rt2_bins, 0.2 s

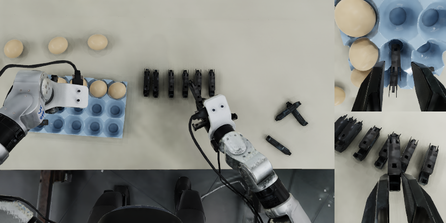R 314 -133 43, 74 35 -57, 42 -91 -1, 14. L 307 212 73, 5 0 -100, -100 3 -5, 30. Camera 152 -2 864, 17 -6 -98, 0 -100 6

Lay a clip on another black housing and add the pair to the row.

0 137 109 128 127 129 98 255 128 130 124 130 129 130 164
